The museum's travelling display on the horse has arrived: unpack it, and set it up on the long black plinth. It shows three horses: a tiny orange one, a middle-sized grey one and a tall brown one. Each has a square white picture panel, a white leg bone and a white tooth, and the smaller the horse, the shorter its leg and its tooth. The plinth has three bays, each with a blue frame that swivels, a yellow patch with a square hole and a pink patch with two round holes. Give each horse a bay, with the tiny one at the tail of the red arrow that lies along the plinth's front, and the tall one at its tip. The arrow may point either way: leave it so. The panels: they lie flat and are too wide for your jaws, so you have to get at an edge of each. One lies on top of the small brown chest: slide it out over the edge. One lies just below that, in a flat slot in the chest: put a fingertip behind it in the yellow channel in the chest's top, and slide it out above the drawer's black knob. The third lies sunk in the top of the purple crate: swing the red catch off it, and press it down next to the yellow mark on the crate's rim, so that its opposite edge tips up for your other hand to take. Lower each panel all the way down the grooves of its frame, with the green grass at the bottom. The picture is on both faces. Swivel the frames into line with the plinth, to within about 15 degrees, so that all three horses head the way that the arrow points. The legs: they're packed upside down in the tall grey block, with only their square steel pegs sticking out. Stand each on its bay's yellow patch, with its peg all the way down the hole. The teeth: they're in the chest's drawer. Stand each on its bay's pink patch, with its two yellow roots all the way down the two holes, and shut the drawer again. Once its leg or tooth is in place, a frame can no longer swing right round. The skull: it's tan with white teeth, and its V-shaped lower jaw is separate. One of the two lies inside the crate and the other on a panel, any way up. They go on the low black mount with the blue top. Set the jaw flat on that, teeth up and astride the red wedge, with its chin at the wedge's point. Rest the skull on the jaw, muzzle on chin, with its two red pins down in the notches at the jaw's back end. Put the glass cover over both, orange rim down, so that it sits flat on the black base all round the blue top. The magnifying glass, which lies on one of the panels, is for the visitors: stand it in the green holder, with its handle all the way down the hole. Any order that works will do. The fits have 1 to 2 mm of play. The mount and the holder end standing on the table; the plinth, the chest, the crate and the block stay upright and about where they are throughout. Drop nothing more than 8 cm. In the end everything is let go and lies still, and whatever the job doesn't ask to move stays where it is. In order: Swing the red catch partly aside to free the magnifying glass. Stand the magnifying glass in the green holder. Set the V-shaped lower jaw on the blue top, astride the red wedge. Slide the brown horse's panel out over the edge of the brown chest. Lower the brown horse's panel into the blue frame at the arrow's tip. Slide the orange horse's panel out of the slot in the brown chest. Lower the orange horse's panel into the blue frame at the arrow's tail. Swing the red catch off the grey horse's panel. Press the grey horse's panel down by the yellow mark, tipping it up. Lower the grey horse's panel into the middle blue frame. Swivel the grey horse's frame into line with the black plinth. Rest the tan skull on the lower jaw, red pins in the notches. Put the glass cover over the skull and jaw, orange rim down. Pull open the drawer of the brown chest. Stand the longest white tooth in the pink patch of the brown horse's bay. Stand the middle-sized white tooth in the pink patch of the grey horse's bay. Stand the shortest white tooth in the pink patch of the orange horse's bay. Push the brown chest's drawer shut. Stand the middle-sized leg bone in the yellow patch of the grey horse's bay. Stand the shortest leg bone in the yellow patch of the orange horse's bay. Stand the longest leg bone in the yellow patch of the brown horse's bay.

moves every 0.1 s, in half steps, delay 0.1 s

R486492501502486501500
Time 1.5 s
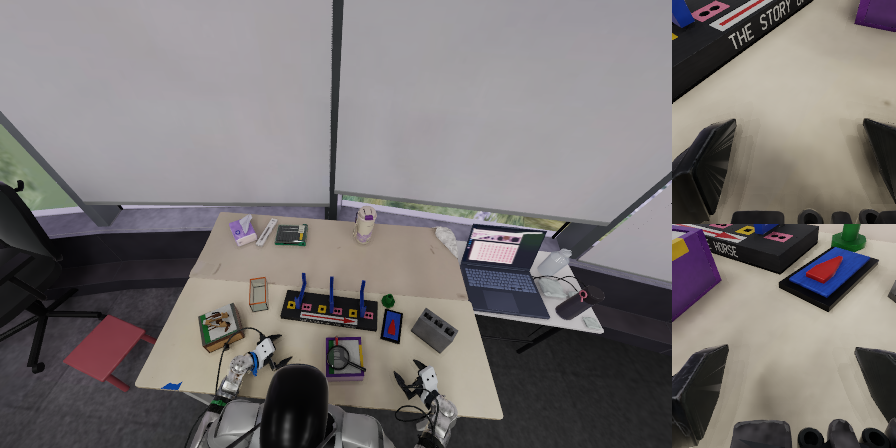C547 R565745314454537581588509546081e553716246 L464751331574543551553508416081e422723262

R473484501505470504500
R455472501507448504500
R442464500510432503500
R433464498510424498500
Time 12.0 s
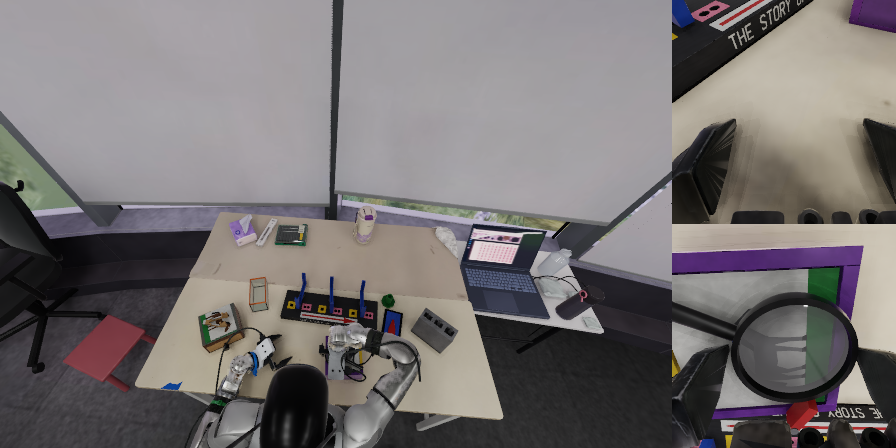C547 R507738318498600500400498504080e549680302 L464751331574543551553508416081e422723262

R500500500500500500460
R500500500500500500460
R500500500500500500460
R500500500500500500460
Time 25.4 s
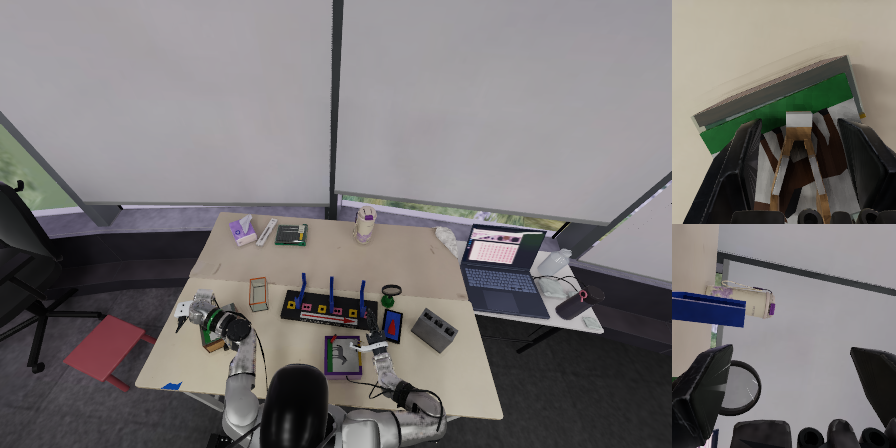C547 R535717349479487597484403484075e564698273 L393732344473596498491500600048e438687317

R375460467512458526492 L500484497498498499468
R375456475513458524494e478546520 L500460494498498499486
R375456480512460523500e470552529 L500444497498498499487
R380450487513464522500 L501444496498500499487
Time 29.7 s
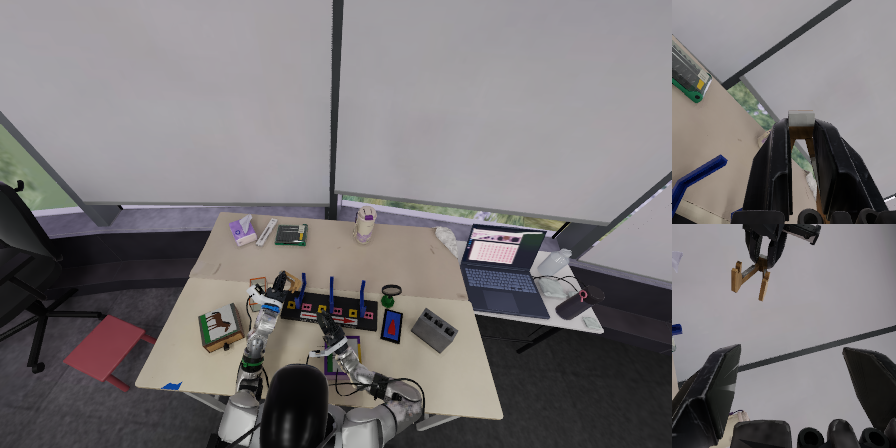C547 R492702342446462575524407471065e555711283 L464693371523490597548414480014e441726292

L573492436503538469490e504516467
L547488451502526473490e504512474
L522488468503514481490e501508483
L500490484502504488490e501504490
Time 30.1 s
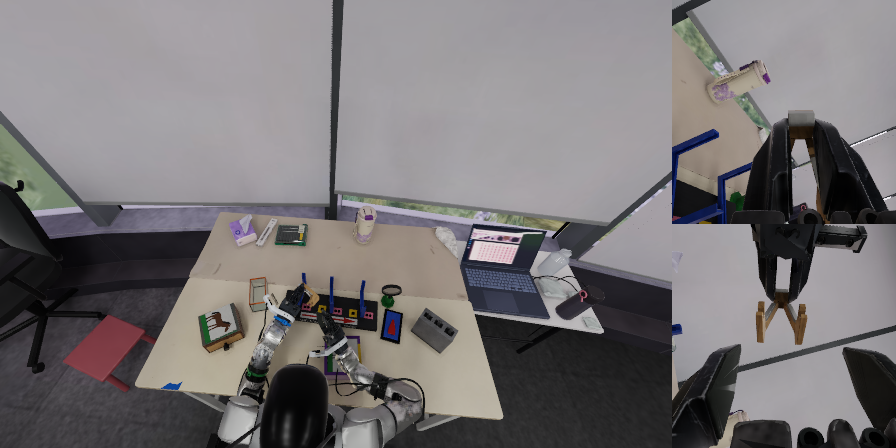C547 R492702342446462575524407471065e555711283 L479693362543486589529408472014e442728287

L488490495504498493490
L483490499502496494490
L483492499503496497490
L482494500
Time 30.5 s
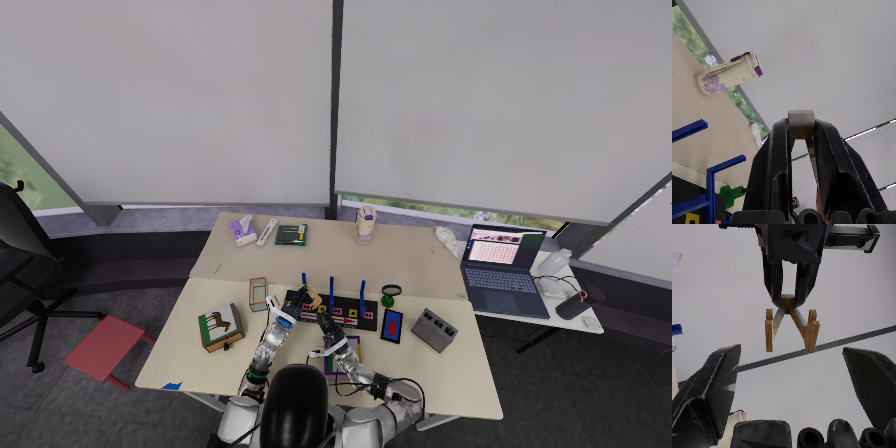C547 R492702342446462575524407471065e555711283 L481693360545484588524408470014e443729286

L482492500503496497490
L484494500
L490496499
L496498499
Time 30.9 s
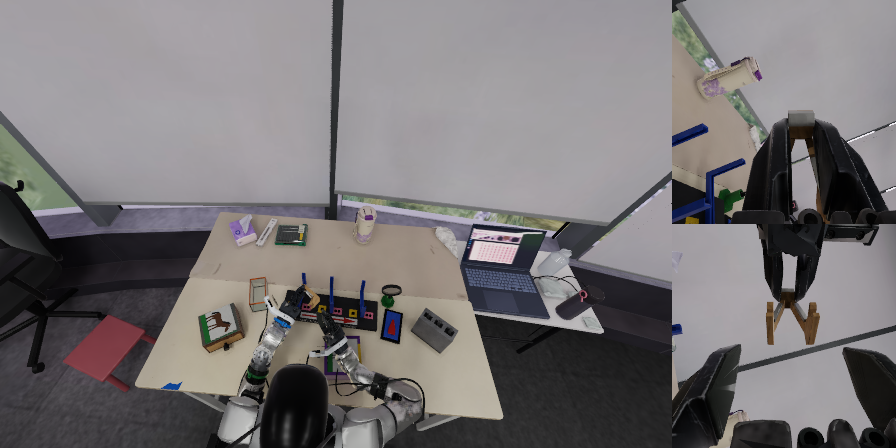C547 R492702342446462575524407471065e555711283 L479692360544483588524408470014e442729286

hold
hold
hold
R490490521500498500491
R479478543501498498491
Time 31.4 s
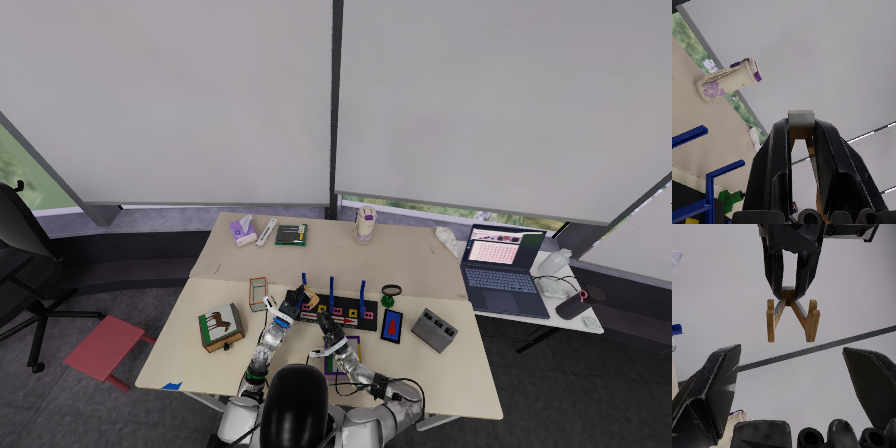C547 R492702342445462575524408470063e554711284 L479692360544482588523408470014e442729286

R473476553500500500495
R476480553
R489490535
R500496518
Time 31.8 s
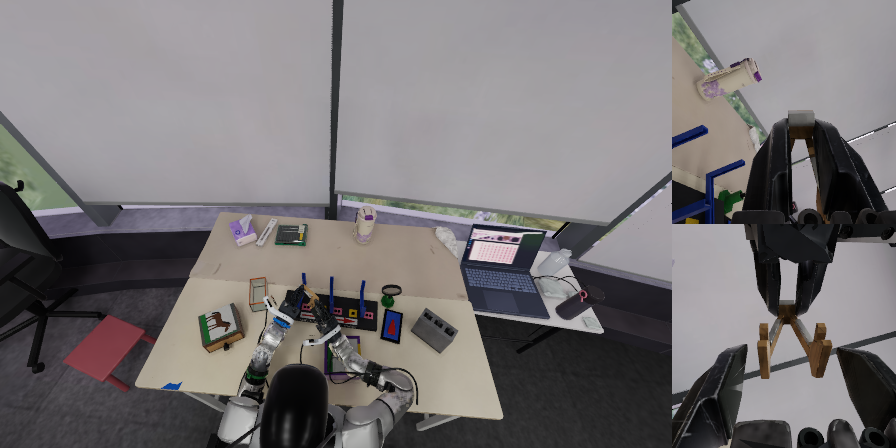C547 R486697349444461573525408470057e550711290 L479692360544482588523408470014e442729286

R506500508500502500460
R506498505500502500460
R506496505500502500460
R505498507500502500463
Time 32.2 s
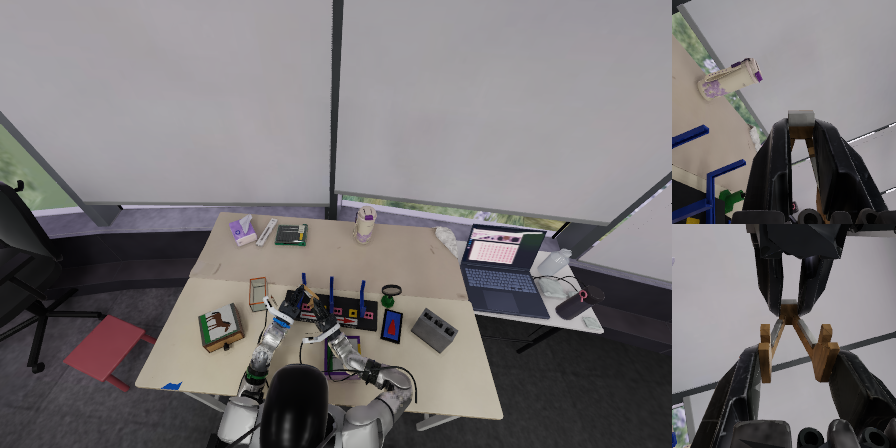C547 R486697350444461573525408470038e550711291 L479692360544483588524408470014e442729286

R503498505500502500463
R505498504500502500463
R505498504
R503498503
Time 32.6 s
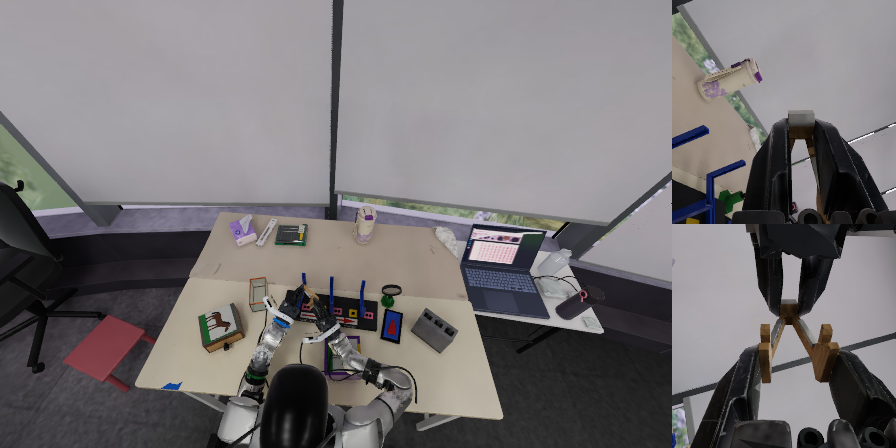C547 R486697350444462573524408470038e550711291 L479692360543482588523407470014e442729286

R503498503
R503498503
R503498503
R503498503
R503498503
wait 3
L500500500500500500516
L500500500500500500516
L500500500498500499511
R485504487500492500490 L497500500
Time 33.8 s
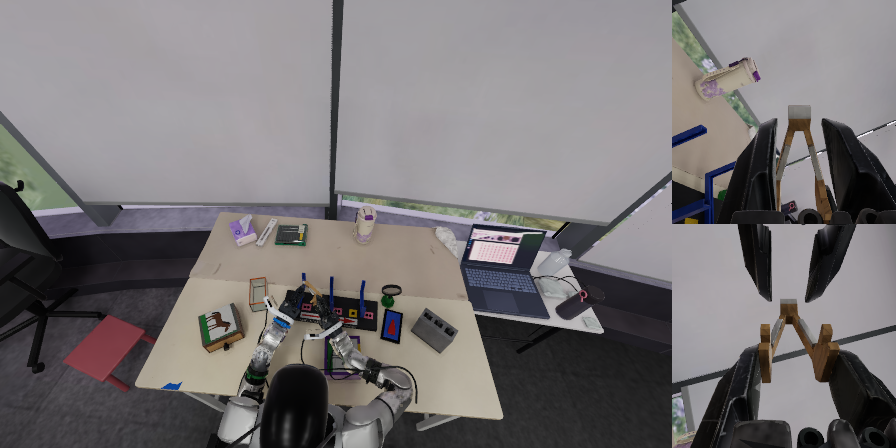C547 R489697353448462576523408469038e550710291 L479692360544482588523408469028e442729286

R488504490501494498490 L497502500
R491504492
R494504495 L486506480
L477512456
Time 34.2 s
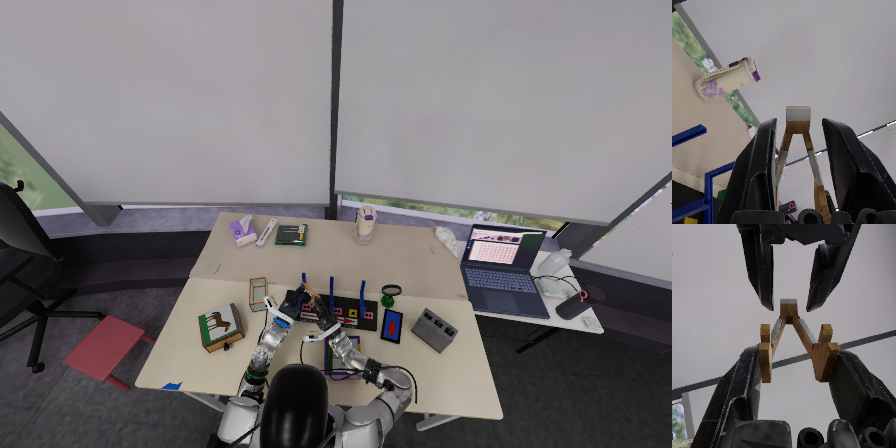C547 R487697351445462574524408470037e550710291 L479692359544482588523407470029e442729285

L471510441
L472506440
R518510500494504510490 L484498460
R535520499487506521490 L493494481
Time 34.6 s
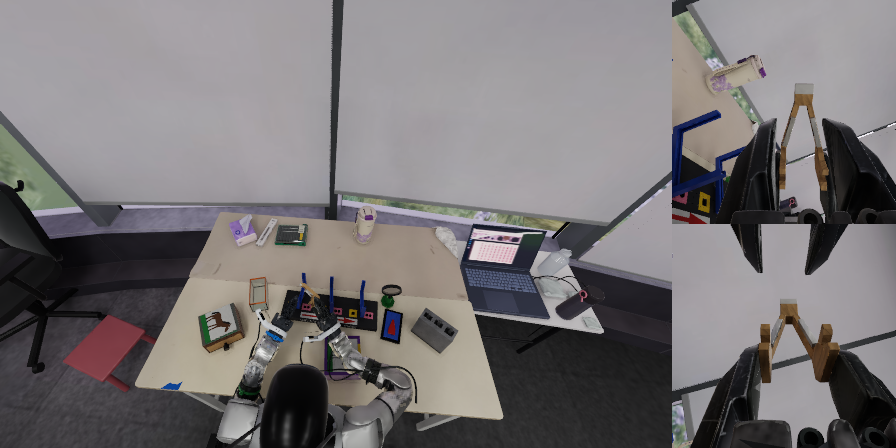C547 R487697351445461574524408470037e550710291 L474695351543483589523407472029e439731276

R567530499478512539490 L500496494
R587530500474518549490
R598530502472520558490
R599526501472522560490
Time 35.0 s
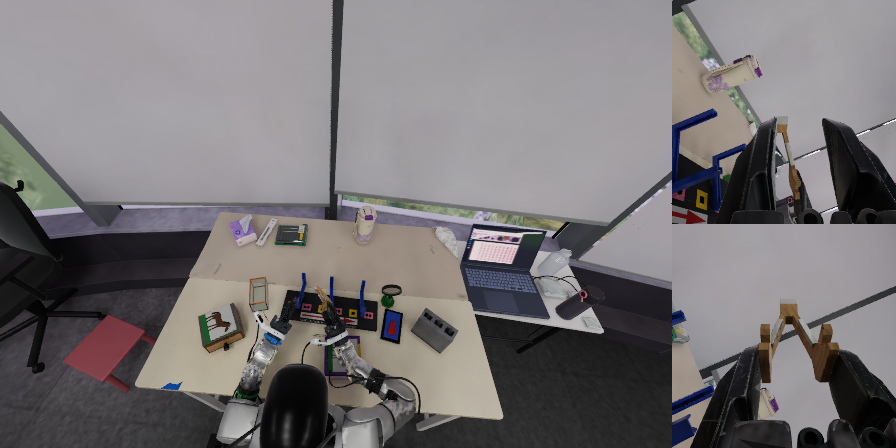C547 R499705350461462584543412480037e552714283 L474694349543482588522407470029e438731274

R601526502472522560490
R602528500471522559490
R602528500471522559490
R601530499471522559490e504508449
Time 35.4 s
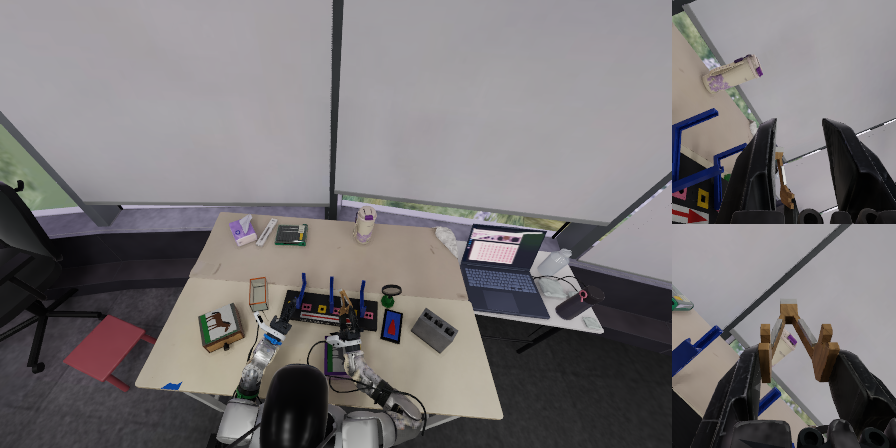C547 R515711350483469593566426487037e554717274 L473694349544482588522407470029e438731274

R599534501474522559490e500510453
R598538502474522559490
R598546502472522558490
R597554501472520558490
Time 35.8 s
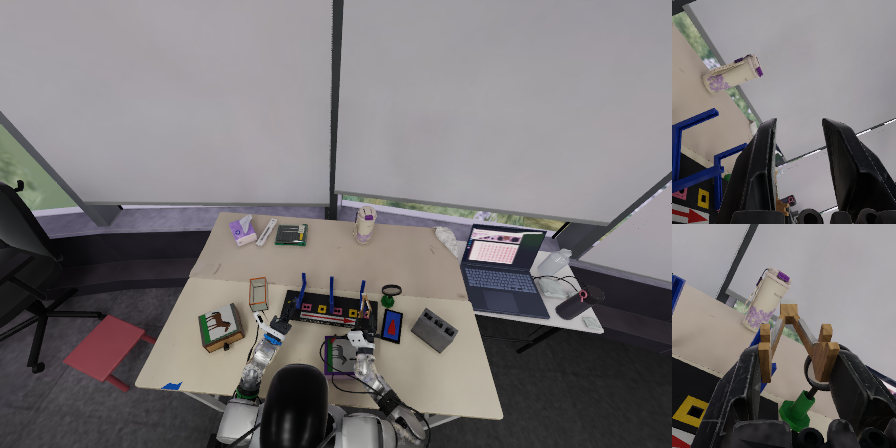C547 R534719350508487599588454487037e555718265 L473694349544482588523407470029e438731274

R595564499472520558490
R595568499472520555490
R591576498473520553490
R588580496474520552490
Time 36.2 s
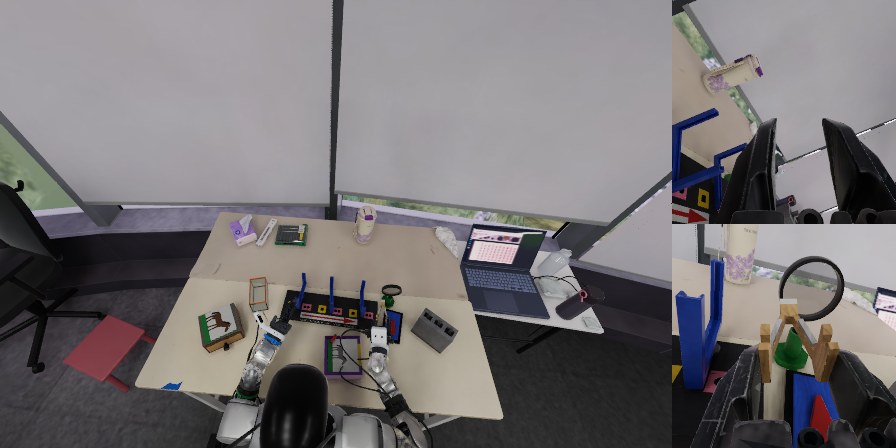C547 R549729350520507598596479482037e555718262 L473694349544482588523407470029e438731274

R564576496482516537490
R542568497488510524490
R520540498495504509490
R510514498
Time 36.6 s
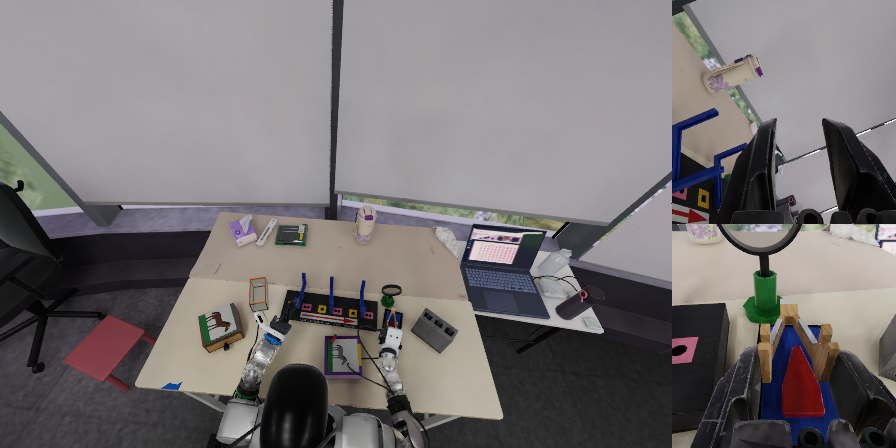C547 R561744349527525593596499473037e553720262 L473694349544482588523407470029e438731274

hold
hold
hold
R500502500503498503490
R501504498504498501490
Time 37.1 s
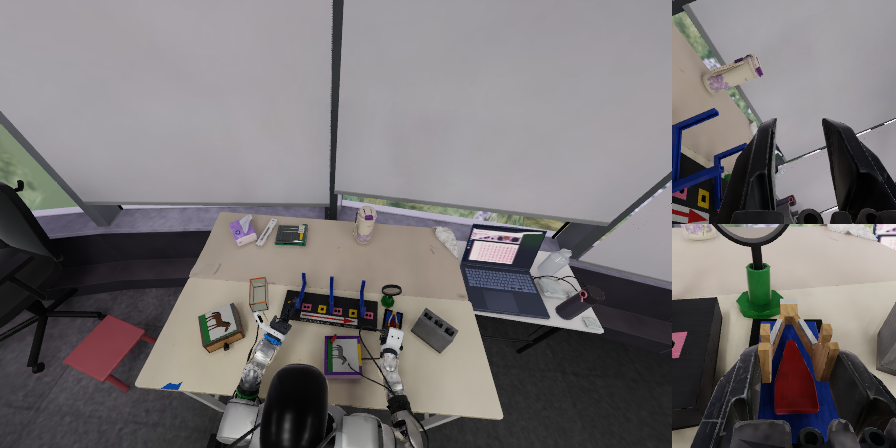C547 R561745349527525593596500472037e553720262 L473694349544482588523407470029e438731274

R503512497
R501514496
R496512489
R494508482
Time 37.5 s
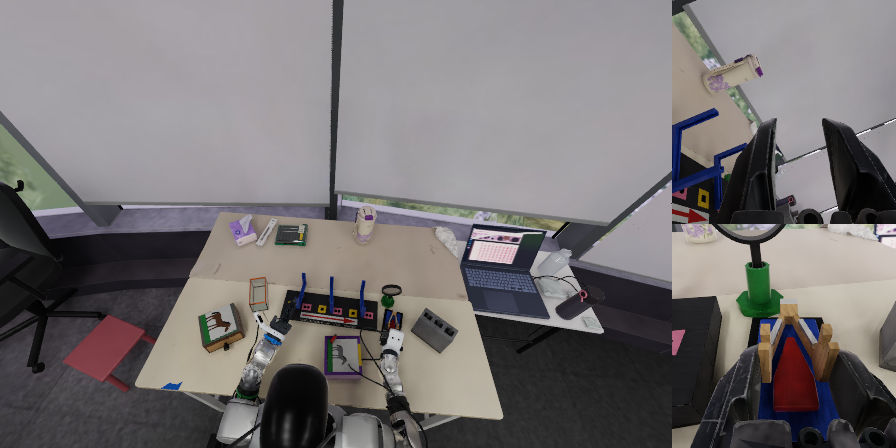C547 R562746349527524593596501472037e552721262 L473694349544482588523407470029e438731274

R491506482
R493504486
R497504492
R497504495
